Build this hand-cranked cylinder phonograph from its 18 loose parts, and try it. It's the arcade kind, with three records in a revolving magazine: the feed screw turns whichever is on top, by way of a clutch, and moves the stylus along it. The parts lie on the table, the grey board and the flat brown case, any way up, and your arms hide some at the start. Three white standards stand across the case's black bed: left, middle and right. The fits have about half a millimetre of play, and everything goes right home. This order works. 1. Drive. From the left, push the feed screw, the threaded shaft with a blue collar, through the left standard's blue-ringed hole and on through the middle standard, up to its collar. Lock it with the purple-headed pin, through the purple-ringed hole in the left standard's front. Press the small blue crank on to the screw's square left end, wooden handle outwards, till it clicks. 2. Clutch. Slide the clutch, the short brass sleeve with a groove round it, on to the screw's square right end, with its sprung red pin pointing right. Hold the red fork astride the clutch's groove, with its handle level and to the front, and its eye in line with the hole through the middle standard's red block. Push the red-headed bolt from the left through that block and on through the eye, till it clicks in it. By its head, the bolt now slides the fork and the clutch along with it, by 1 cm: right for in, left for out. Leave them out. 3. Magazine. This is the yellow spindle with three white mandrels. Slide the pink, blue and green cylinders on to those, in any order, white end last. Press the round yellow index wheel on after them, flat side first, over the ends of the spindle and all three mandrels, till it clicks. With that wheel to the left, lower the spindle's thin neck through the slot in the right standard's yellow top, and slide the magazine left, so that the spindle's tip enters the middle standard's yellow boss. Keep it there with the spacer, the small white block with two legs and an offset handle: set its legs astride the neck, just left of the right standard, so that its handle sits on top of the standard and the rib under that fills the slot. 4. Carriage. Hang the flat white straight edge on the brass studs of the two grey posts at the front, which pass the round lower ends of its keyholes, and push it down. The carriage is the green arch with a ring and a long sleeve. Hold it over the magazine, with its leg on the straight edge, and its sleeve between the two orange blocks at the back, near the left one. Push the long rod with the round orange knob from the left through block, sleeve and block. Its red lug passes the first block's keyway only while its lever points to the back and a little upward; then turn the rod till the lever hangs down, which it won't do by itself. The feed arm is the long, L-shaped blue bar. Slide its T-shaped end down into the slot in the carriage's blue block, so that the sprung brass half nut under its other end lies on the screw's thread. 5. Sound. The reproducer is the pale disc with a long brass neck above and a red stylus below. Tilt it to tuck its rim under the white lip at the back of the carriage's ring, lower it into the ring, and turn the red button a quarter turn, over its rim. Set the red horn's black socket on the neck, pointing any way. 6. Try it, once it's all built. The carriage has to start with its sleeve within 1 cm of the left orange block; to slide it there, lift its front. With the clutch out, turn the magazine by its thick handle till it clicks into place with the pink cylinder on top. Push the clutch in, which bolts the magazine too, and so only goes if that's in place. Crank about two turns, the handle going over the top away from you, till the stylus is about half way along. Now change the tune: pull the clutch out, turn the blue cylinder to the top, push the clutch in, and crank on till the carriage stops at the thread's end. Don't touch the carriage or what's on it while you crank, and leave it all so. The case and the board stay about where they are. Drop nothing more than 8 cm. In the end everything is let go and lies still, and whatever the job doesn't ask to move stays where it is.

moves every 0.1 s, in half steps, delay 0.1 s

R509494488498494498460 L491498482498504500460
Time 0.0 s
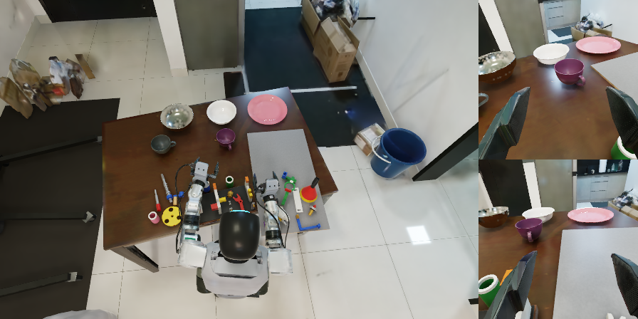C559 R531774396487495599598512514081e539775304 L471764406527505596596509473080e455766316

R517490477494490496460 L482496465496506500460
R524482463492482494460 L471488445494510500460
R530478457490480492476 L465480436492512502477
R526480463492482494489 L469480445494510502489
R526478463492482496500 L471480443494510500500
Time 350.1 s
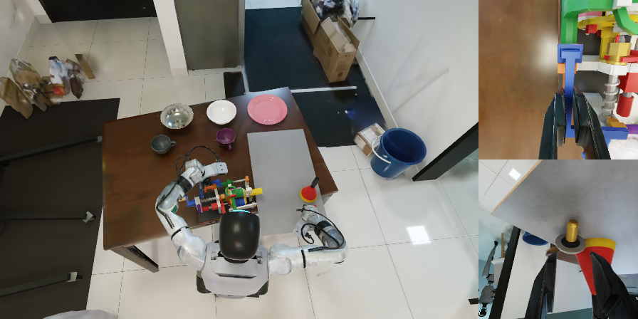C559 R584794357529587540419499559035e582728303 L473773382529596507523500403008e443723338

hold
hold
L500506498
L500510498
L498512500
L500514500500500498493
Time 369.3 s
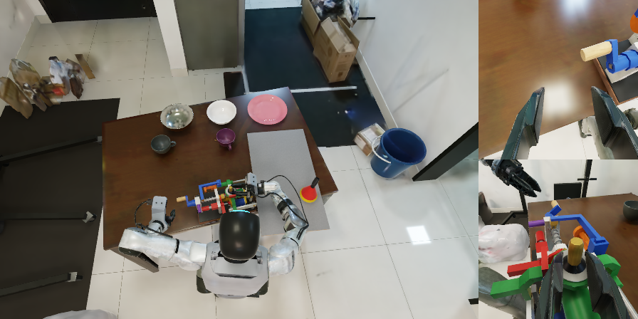C559 R494768372401510503503503600023e556752330 L431771352510561579599500488049e428702303

R496486500504498504500
R496488500
R496488500
R496490500
R498492500
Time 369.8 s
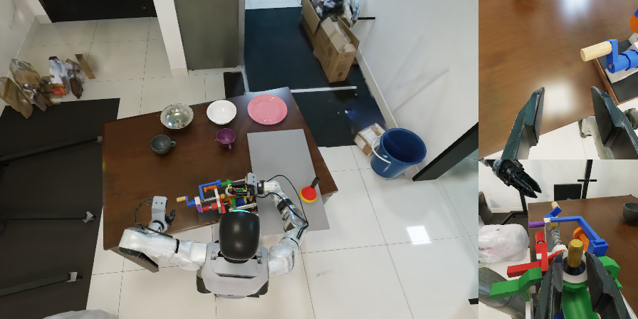C559 R493767372400509502502502600024e556752330 L431771352510561579599500488049e428702303

R498494500
hold
hold
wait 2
R516490499
R532480501
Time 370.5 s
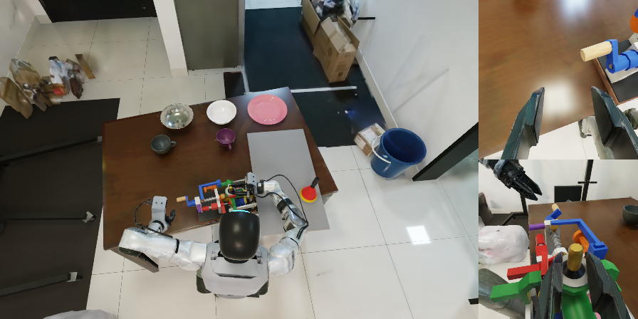C559 R493766372400508502502502600024e556751330 L431771352510561579599500488049e428702303

R542474490500490490505
R541474484501480482505
R529486477501472472500
R517502471499468468500
R513514477499474468500
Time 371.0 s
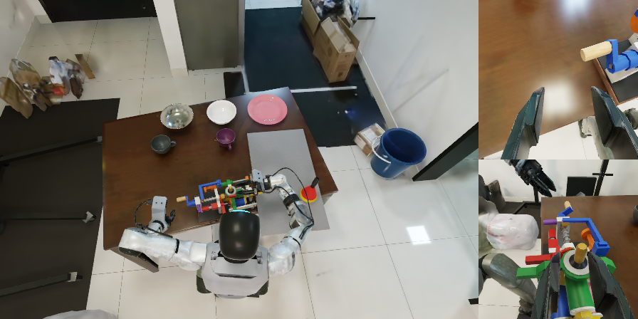C559 R500760369402519488488500599028e560745331 L431771352510561579599500488049e428702303

R513516483499480472500
R510514492499490484500
R506510498500496492500
R504508502
R504506504
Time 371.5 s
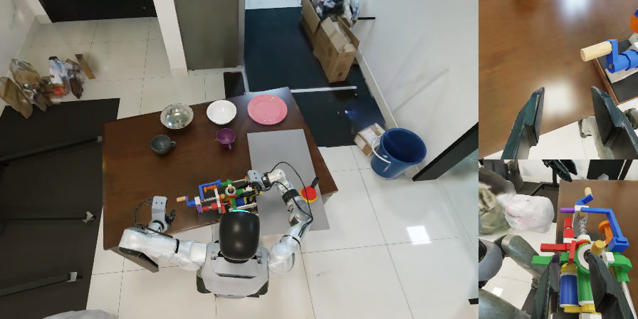C559 R501761365408531476476502597028e559741333 L431771352510561579599500488049e428702303

R506506504
R504506504
R504504504
R504502504
hold
